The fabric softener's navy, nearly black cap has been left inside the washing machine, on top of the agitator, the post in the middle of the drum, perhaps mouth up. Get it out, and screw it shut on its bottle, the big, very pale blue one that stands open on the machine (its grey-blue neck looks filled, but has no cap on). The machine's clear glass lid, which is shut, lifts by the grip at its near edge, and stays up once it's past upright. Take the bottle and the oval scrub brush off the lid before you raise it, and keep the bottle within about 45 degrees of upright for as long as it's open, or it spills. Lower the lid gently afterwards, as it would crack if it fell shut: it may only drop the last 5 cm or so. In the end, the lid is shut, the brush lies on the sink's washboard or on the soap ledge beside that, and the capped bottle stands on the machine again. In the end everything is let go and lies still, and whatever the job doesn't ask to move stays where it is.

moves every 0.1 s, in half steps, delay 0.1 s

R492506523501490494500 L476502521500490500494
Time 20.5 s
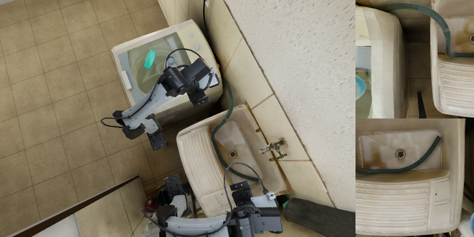C578 R567691211541590518534503406098 L525686319546587517534500406098

R484512546502482490500 L455502540500478500494
R476512562504474484500 L437504554498470501500
R475502568507472479500 L431500553500470500500
R479498567508472475500 L430498548500472500500
R483500568510472478500 L433500545499474498500
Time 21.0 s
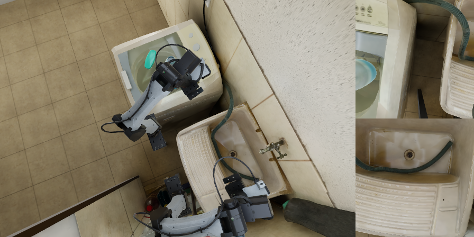C578 R563695220541588524547503412098 L516687329540588524551500414093

R484502570510472478500 L435500545499474498500
R484502572512472478500 L437502546499476498500
R481500574512474478500 L439502544499478498500
R481498576514474477500 L439502544499476498500
R481498576516476477500 L441502547497476497500
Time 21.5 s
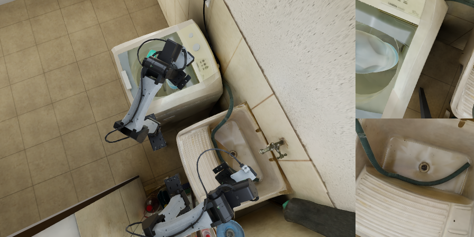C578 R557699234543582537564500423098 L501687341533589533570501429093

R481498574516476479500 L444504550497476497500
R481496576518476480500 L445504554497476497500
R482496580520476478500 L446500557499478498500
R480496579522476479500 L446494557503478497500
R477494583522478479500 L448498559504480499500
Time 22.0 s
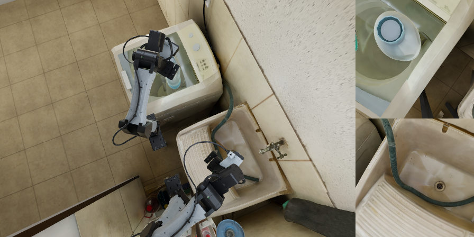C578 R551704249541576551578499438098 L487690352523591535584499446093

R476490587524478479500 L449502561504480499500
R475490589526478480500 L450504566506482501500
R475492589527480482500 L448508567505484503500
R474490588529480483500 L448512567507486506500
R473488592529480485500 L446514567506486508500
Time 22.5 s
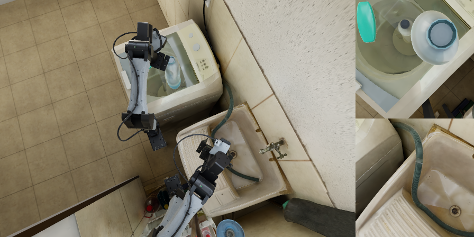C578 R543708264536567564588497453098 L475694362516592535592499460093

R484484570526486488500 L462506554508492508500
R484486572526488488500 L461510556508494510500
R476490577526488488500 L457514557507494512500
R465496588528482488500 L446520565505492514500
R476492570523488491500 L457516555505494512500
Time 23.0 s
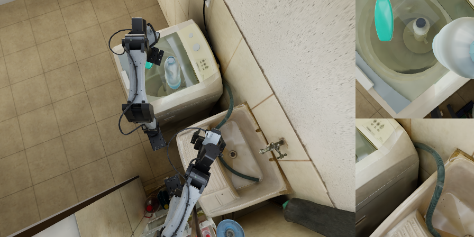C578 R537711278531558576593496465098 L467700370509593534594503467093

R480488571525490492500 L462518554506494510500
R475482576529490493500 L462518554506496510500
R463490588529486493500 L456526561503496511500
R472490569524490494500 L462522552502496509500
R472486569526490494500 L469526550502498509500
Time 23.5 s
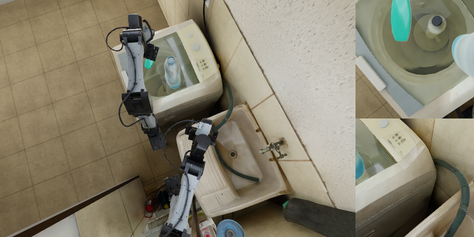C578 R529715291524550583597496475098 L460707379502595532595508471093

R469482573530490495500 L473526549502500509500
R460488583532488496500 L470532554500500508500
R469490566526490496500 L474526547500500506500
R469486566528492497500 L479530544499502506500
R465480572530492497500 L483532543499504504500
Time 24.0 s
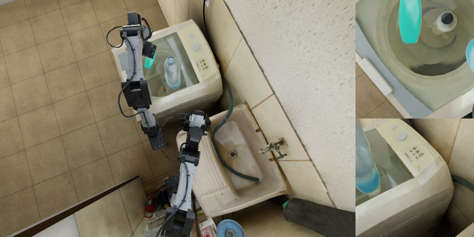C578 R523719304517541590598497483098 L456716386499596527595509471093

R455486581532490498500 L486540548497506503500
R465484565527492499500 L486534540497506503500
R466474568531494500500 L486536540497506503500
R465462574535494499500 L488536540497506503500
R453466587537490499500 L486542546496506501500
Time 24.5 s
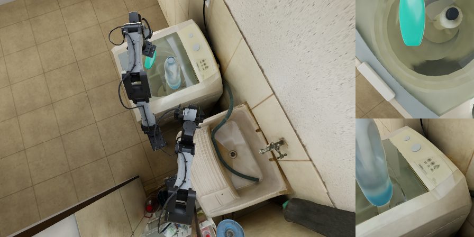C578 R515724315511533594599497489098 L454724391498598522594509468093

R461466571531492500500 L488538538496504501500
R462462569532494502500 L490522524
R459458572534494503500 L493502513
R453466581536492503500 L495490511
R459474566530494503500 L495490511
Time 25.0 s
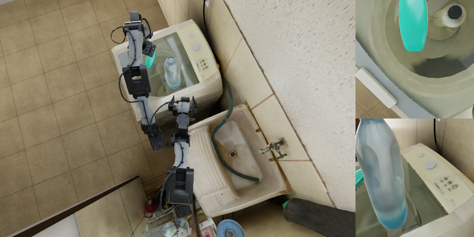C578 R506726328505522598600498495098 L453731395498598518594508466093

R465474555528494503500 L494492509
R471466548526496503500 L494494509
R473464549526496503500 L494494507
R473470543522496503500 L497496505
R477476535520498503500 L499500504
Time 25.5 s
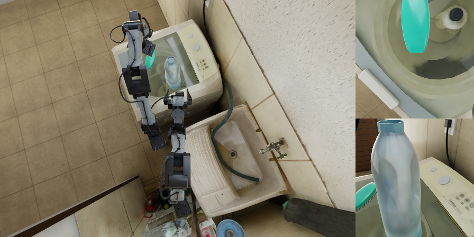C578 R500727338500512599600499500098 L453730396498598519594509466093

R481478528516498504500
R483480525516498504500
R486480523514498503500
R485482525514498503500 L500504500
R483484525514498503500
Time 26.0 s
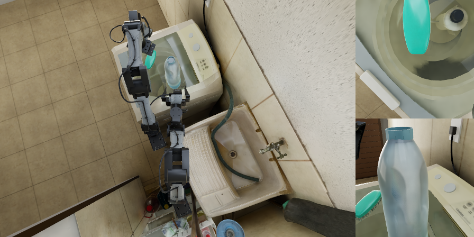C578 R497727342499507600600499501098 L453729397498598520594509466093

R484484521512498503500
R488484515510500502500
R491482510510500502500
R493480511510500502500
R495482511508500502500
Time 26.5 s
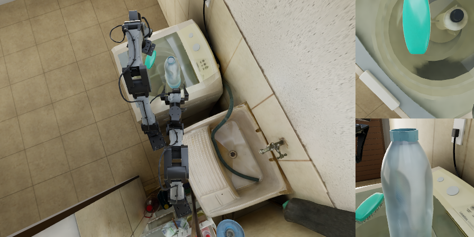C578 R496727344498505600600500502098 L453730397498598520594509466093

R494484509508500502500
R496488507506500501500
R497494503
hold
hold
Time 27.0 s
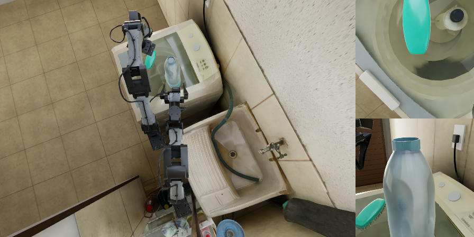C578 R495725345498502600600500502098 L453730397498598520594509466093

hold
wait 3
R497506530502500500500
R492510558
R489516578504498501500
R487524577
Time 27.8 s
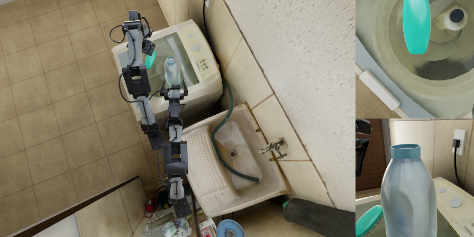C578 R495724351498498600600500502098 L453730397498598520594509466093

R490526574498498500500
R493524570
R495522546
R494520540492498500500
R495520536492498500500
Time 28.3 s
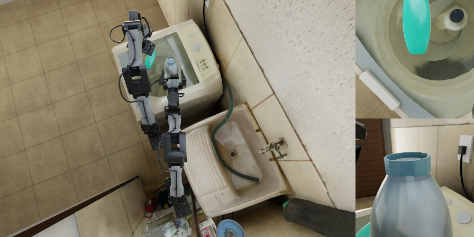C578 R493725365497494600600501503098 L453730397498598520594509466093

R494518540494498499500
R495524528492498500500
R495526521490498499500
R495524519490498499500
R495520521492498500500
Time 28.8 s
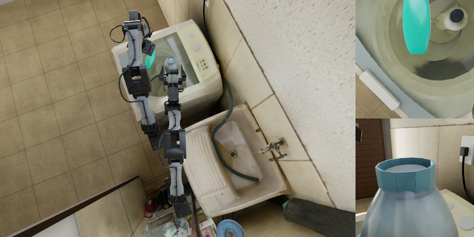C578 R493725372497494600600501503098 L453730397498598520594509466093

R495520519494498499500
R495522519492498500500
R495524519492498500500
R496522517492498500500
R495520511492498498500
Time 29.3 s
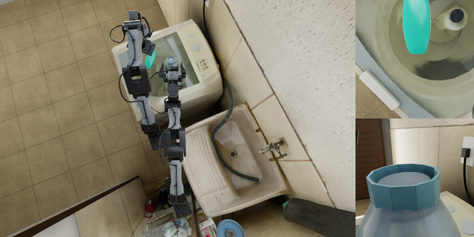C578 R493725376497493600600501503098 L453730397498598520594509466093

R495522505492498498500
R495522503492498498500
R496520501494498499500
R496520501494498499500
R496518501494498499500
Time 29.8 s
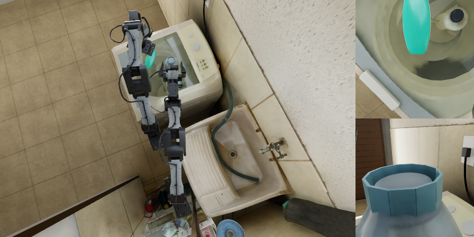C578 R493726377497494600600501503098 L453730397498598520594509466093

R496516501494498499500
R496512501
R498506501
hold
hold
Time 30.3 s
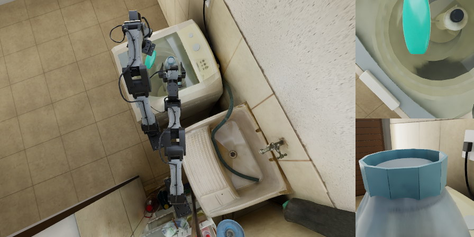C578 R493728377497497600600501503098 L453730397498598520594509466093

hold
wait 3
R500498494500500500492
R499500489500500500492
R499500489500500500460
R499500489500500500460
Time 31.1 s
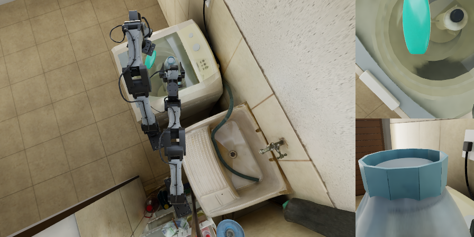C578 R493728377497497600600501503086 L453730397498598520594509466093

R498496491500500500460
R498496491500500500463
R500496492500500500464
R500496494498500500464
R499496498
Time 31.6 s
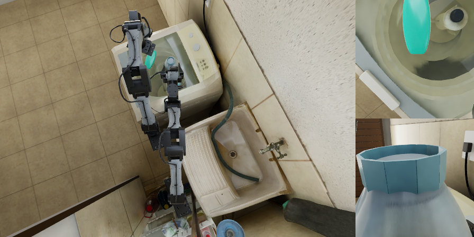C578 R493728376497496600600501503077 L453730397498598520594509466093

R500466500
R500436500
R500436500
R508416492
R516394485510498501490
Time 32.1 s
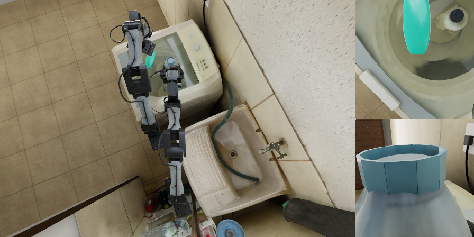C578 R492728375497502600600501503077 L453730397498598520594509466093

R537388466514496501490
R555384452520492503490
R556382457526494503490
R569382456531496502490
R570380452534494503490
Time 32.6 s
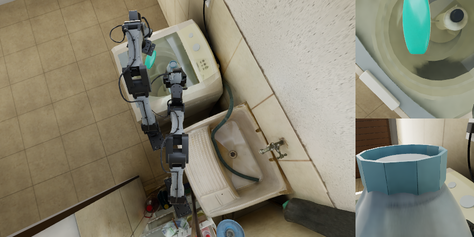C578 R497728367492511599600503507077 L453730397498598520594509466093

R565380446537492501490
R568380443537490501490 L503518511498500500500
R570378443539490500490 L505538522494500499500
R566380444539490500490 L507550531492498498500
R564378444539492500490 L508552541494498499500
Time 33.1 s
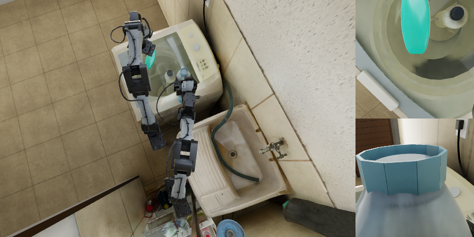C578 R510728356489512599599506511077 L453734397498599516594507466093

R562376442540490498490 L510542544498498500500
R560378443540490498490 L511532546500496500500
R562378442538490495490 L513532545500496500500
R562376442541490494490 L515536545498496500500
R539366460543492492490 L513524528
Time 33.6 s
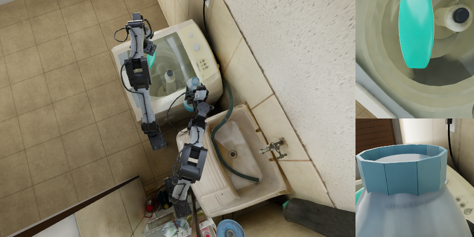C578 R524730344486513598599510513077 L453745405499599511594505467093

R515358481546492489490 L509508515
R518356480547492487490 L510508511
R528362464544490488490 L510520519498498500500
R551370447542490488490 L512536526
R567376441540494488490 L512548526496498499500
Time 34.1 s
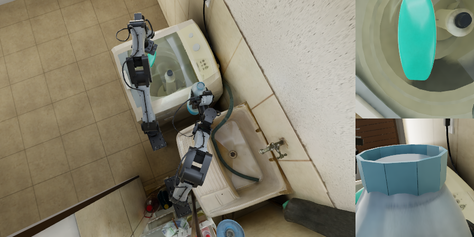C578 R529728337483510598598512516077 L453751408499600510595504468093

R573380438541496486490 L514550518
R563382438539494485490 L511544521
R552384441539490485490 L511536523502498500500
R548386442537488485490 L509540521
R553390439535490482490 L510548517
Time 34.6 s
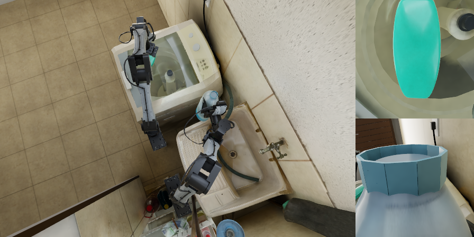C578 R544726325484507598598514515077 L454762410499600506595502468093

R551396439534492482490 L509546515
R553400437532492479490 L510532511
R553406437530492479490 L509520506
R551410439528492478490 L509510506
R553414437526494480490 L509504504
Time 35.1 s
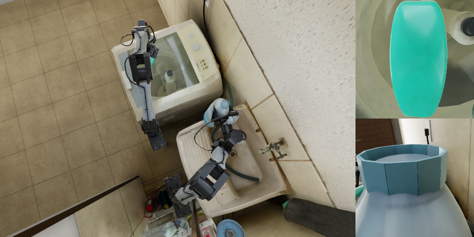C578 R557724313483503598598514517077 L454768412499600507595503468093

R553420437524494479490 L510504502
R548424442522494479490 L508504500
R533428459520494478490 L506504501
R527432468520494478490
R526434471518494480490
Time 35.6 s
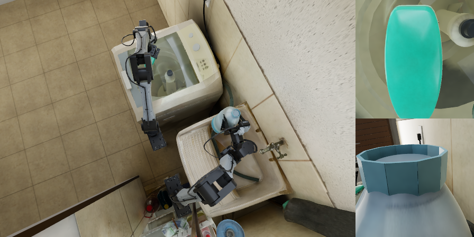C578 R568722301484501599598513516077 L455769412499600506595503468093

R527434474518494480490 L498496501
R526438478518496480490 L497494503
R532438481518498480490 L497494503
R531438485516500477490 L497494503
R528442488516498479490 L498494501
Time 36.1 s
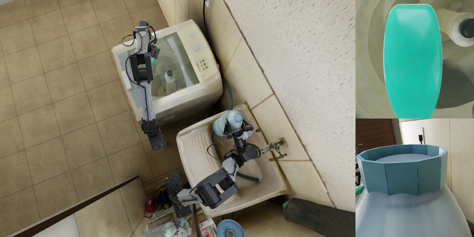C578 R570721297482500598597513518077 L455769412499600506595502469093

R528446488516500479490 L498496501
R528448488515500481490 L498496500
R527450490513500481490
R524452494513500481490
R521452497513500481490
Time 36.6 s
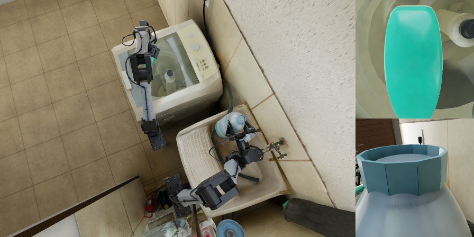C578 R572720294481499598597512519077 L455769412499600506595503469093

R518454501513500481490
R518454501513500483490
R518454501513500483490
R520456501513502483490
R518460501513502483490
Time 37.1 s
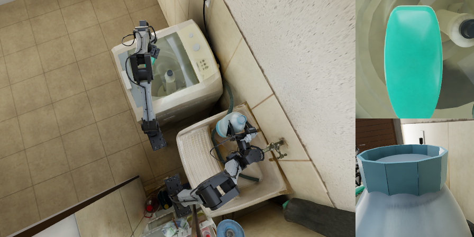C578 R573718294480498598597510520077 L455769412499600506595503469093

R513474499509502488490
R504488499506502493490
hold
R500504502
R500506502
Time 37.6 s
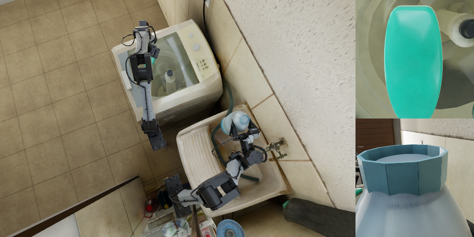C578 R575714294480495598598503520077 L455769412499600506595503469093

R500504502
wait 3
L500520500
L498538501
L498540501
L499544506
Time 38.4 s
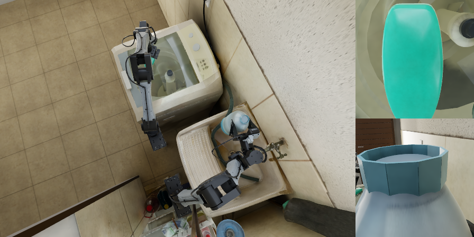C578 R575714294480495598598503520077 L455771412499600506595503469093

L499548506
L499554504
L500554500
L500556498
L501558496
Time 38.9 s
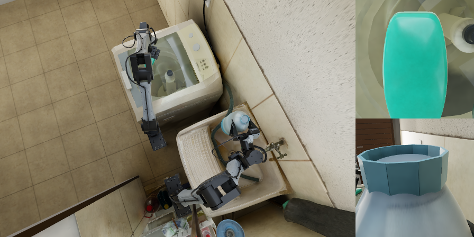C578 R575714294481495598598503519077 L455773414499600509595504469093

L501560494
L501560494
L500560494
L500556494
L500550492496502499492
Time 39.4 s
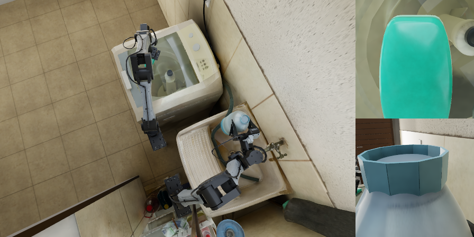C578 R575714294481495598598503519077 L455777414499600509595504469093

L500544492494502499492
L502540492494502499495
L501534496
L501534496
L501528496
